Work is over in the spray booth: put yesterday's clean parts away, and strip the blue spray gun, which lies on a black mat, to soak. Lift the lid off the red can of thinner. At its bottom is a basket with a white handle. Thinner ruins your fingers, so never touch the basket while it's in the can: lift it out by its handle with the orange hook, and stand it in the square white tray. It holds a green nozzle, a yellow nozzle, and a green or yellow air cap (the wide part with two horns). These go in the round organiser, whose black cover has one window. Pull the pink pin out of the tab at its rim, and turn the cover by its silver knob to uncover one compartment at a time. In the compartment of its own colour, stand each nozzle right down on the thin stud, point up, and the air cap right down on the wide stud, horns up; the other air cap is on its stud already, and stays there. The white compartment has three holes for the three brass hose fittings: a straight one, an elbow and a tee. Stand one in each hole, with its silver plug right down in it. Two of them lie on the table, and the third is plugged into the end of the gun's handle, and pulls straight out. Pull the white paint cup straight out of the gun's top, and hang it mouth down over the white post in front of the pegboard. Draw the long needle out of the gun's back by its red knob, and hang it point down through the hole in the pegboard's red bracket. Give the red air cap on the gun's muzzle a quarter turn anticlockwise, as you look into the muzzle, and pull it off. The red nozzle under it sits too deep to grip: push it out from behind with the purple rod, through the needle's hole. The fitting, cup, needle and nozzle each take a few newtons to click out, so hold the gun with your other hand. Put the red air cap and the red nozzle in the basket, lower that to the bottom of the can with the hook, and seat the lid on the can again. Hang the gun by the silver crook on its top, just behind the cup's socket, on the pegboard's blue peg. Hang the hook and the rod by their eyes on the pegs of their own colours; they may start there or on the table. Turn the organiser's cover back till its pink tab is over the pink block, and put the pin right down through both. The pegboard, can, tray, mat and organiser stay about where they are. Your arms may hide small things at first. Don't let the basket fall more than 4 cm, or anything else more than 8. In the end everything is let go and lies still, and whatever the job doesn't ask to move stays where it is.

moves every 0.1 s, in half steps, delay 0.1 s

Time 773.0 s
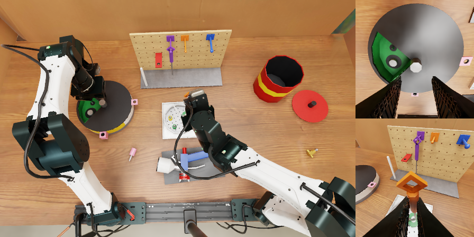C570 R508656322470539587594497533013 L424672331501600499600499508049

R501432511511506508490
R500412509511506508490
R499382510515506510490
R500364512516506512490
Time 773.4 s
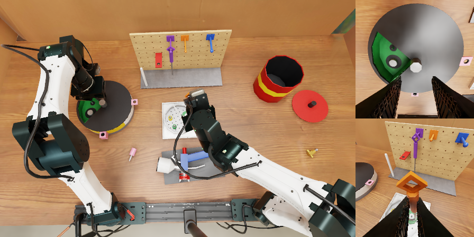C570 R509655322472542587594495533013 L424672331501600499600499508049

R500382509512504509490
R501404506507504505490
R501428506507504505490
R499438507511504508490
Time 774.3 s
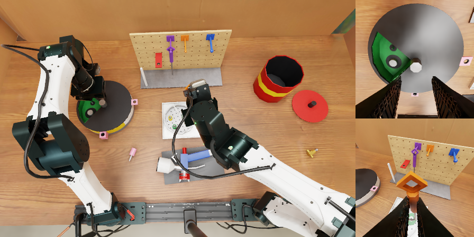C570 R509643322473542587595494532013 L424672331501600499600499508049

R502470503507504505490
R501490502
hold
hold
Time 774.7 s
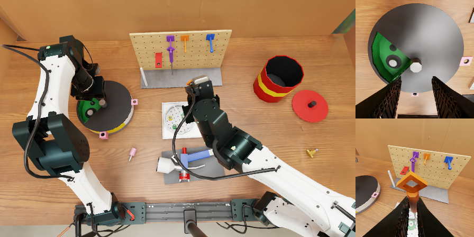C570 R509638323474538589595495530013 L424672331501600499600499508049

hold
hold
hold
hold
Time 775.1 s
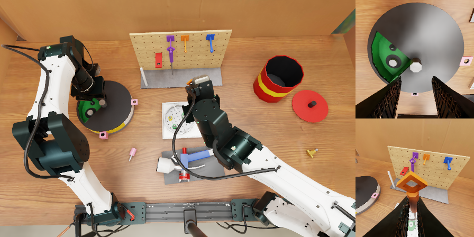C570 R509638323474537589595496529013 L424672331501600499600499508049

hold
R516518491486498496490
R536536482475498491490
R549546473463496491490
R552540471461496496490
R531520478473496501490
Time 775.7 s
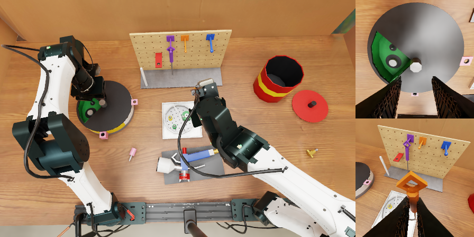C570 R517645320480553582595491529013 L424672331501600499600499508049

R522520478474494503490
R525526475471494502490
R541542470464496497490
R544548468459496496490
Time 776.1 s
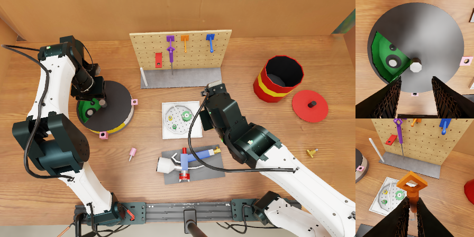C570 R524651317482567572595492530013 L424672331501600499600499508049

R526534476469494499490
R526536476469492499490
R533548470463492495490
R531546473467492494490
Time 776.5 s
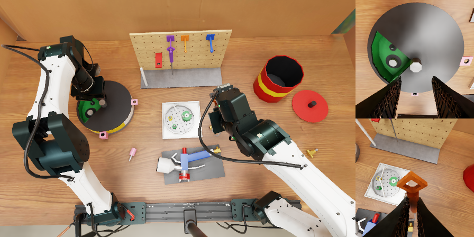C570 R532656312486579560595494530013 L424672331501600499600499508049

R527552475464492493490
R532560471458492491490
R524550477468492495490
R525546475468492495490 L504508495497502499500
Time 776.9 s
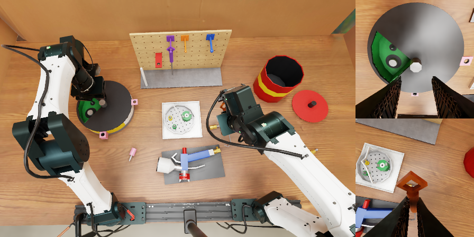C570 R540663309492589544595494530013 L424672331501600499600499508049

R533546468463492495490 L508516489495502498500
R547558462454492491490 L534514488497508499500
R552562462452492492490 L560506489502514499500
R532544471466492496490 L556496494504514500500
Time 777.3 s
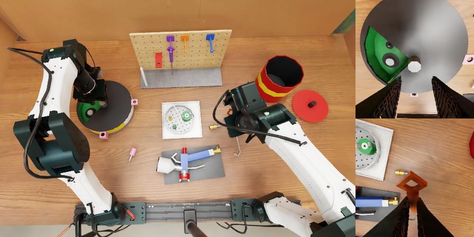C570 R548670304497597526595495531013 L426675329502600496600498507049

R527538474469492499490 L563488494506516499500
R527536471469492497490 L570490493506516499500
R535542469465494494490 L581494489506518499500
R534544467465494494490 L590494489508520498500
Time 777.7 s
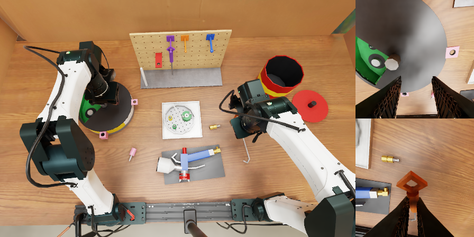C570 R555676301501599510594496533013 L437674328501600498600499496049

R535540469466494496490 L589492487507518496500
R534538472468494495490 L584492487505516497500
R535538469468494495490 L585494489505516497506
R537540468465494494490 L588496490507518496506
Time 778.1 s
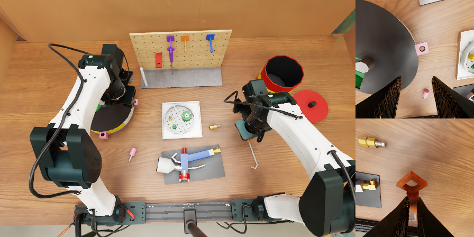C570 R561681298504600495594498534013 L451674326501600501599499483051

R539538467465496494490 L587496488507518496500
R543540467464496493490 L587494488506518494500
R546542463463496491490 L589494487504516495500
R547542462463496491490 L587496488504516495500
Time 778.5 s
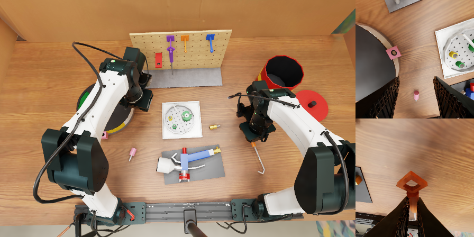C570 R567687294508598479594500534013 L465673324502600504596499471055

R535546460467494494490 L589498491505516497500
R525550459472494495490 L589500499507516496500
R517556456476494498490 L592502504507516496500
R512546456478496498490 L564502508503510498500
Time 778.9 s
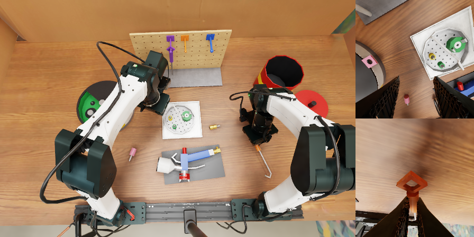C570 R572693292512594468594500535013 L480673322504600507592499461055

R508536452478498498490 L562502509503510498500
R504528459482498501490 L565506509503510498500
R502528462485498502490 L568510508502512499500
R502528458483500503490 L566510507502512499500
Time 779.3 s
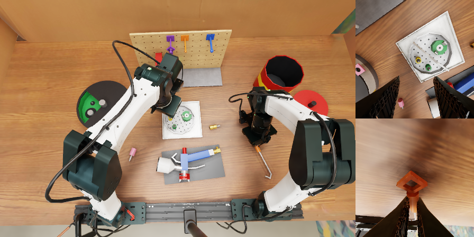C570 R574696291513593466593500536013 L489672320506599509589499454055

R502524458482500501490 L548510512502508499500
R501518465485500502490 L538504511503504498505
R500514470489500501490 L535500513503504498505
R500510475491500500490 L534496511
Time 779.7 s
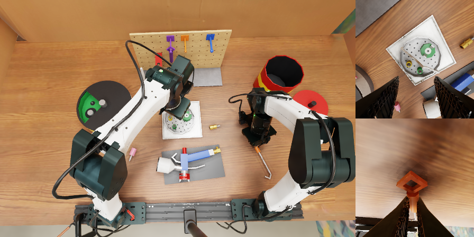C570 R574698291513593466593500536013 L496672319507599510586499449058

R501508477491500500490 L532496512503502498500
R500506479492500502490 L528498509502502499500
R499504482494500501490 L525500509502502499500
R499504487497500502490 L526498510502504499500
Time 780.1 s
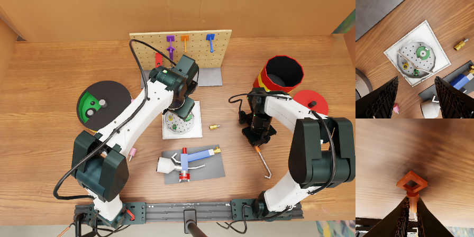C570 R574698291513593466593500536013 L499670319509599512585499447059

R499502487 L524500510
R499502487 L519502510
R500502484 L514506508
R498502485 L512508509
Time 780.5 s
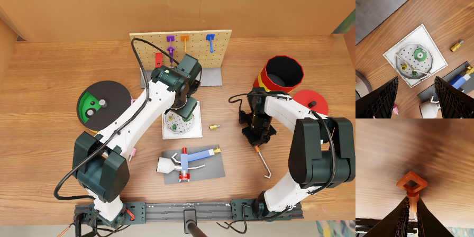C570 R574698292513593467593499536013 L501669320510599513584499446059

R500502484 L512508509
R500502484 L512508509
R499502487 L510510506
R499502487 L506508503
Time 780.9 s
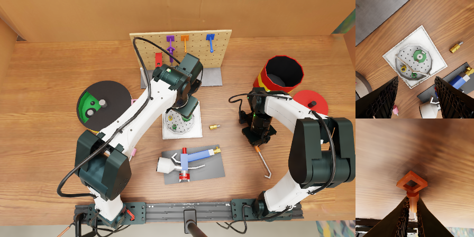C570 R574698292513593467593499536013 L502669320510599513584499446059

R498502488 L504502503
R498502488
R498502492
R498500497
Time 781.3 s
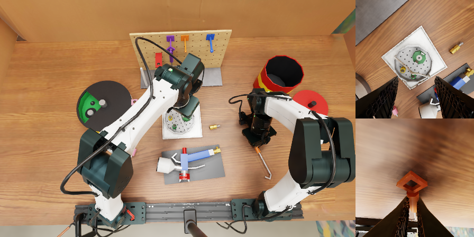C570 R574698290513593466593500536013 L502670321510599512584499446059

hold
hold
R499500498500500500519 L498502497
R499500498500500500519 L497502495
R500500500500500500515 L501500497497512504500
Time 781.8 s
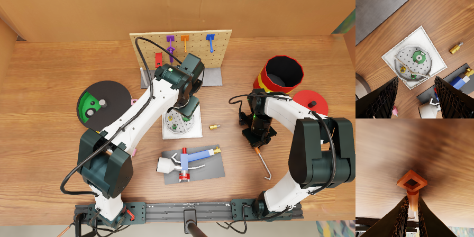C570 R574698290513593465593500536023 L502670321510599512584499446059

L503498498495524507500
L507502505493536508500
L511510508495540507500
R499488514507500501500 L513524507493546508500
